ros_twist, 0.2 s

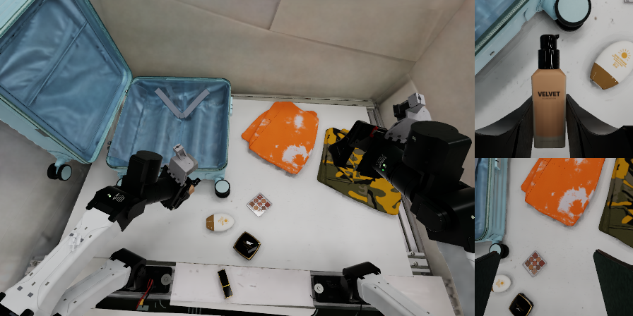R 249 -229 361, 88 18 -45, 4 -95 -31, 95. L 222 186 147, 55 -48 -69, -67 -74 -2, 28. Camera -91 23 840, 54 1 -84, 5 -100 2

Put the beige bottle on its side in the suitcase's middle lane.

right_twist: {linear: {x: 0.000, y: 0.000, z: 0.000}, angular: {x: 0.00, y: 0.00, z: 0.00}}
right_gripper: {position: 0.095}
left_twist: {linear: {x: 0.203, y: 0.031, z: 0.152}, angular: {x: 0.00, y: -0.05, z: 0.71}}
left_gripper: {position: 0.012}
